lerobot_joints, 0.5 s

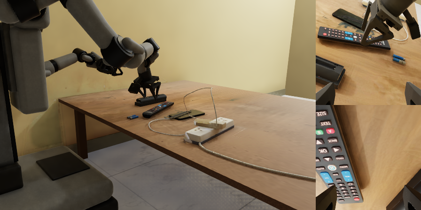R joints -26 28 -32 -101 -91 -66 -56, 489 -62 72, 33 10 -94, -28 96 1, 61. L joints 7 24 17 -115 9 35 -93, 452 165 166, 16 -96 -24, -91 -24 33, 63. Camera -258 -1025 341, 62 75 -25, 77 -64 0
{"right_j1.pos": -25.8, "right_j2.pos": 27.7, "right_j3.pos": -32.3, "right_j4.pos": -100.8, "right_j5.pos": -90.9, "right_j6.pos": -65.9, "right_j7.pos": -55.6, "right_grip.pos": 68, "left_j1.pos": 7.2, "left_j2.pos": 23.9, "left_j3.pos": 17.4, "left_j4.pos": -115.5, "left_j5.pos": 9.0, "left_j6.pos": 35.5, "left_j7.pos": -93.5, "left_grip.pos": 70}

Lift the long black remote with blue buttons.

{"right_j1.pos": -23.9, "right_j2.pos": 35.3, "right_j3.pos": -30.7, "right_j4.pos": -105.8, "right_j5.pos": -96.1, "right_j6.pos": -68.6, "right_j7.pos": -45.5, "right_grip.pos": 69, "left_j1.pos": 7.2, "left_j2.pos": 23.9, "left_j3.pos": 17.4, "left_j4.pos": -115.5, "left_j5.pos": 9.0, "left_j6.pos": 35.5, "left_j7.pos": -93.5, "left_grip.pos": 71}
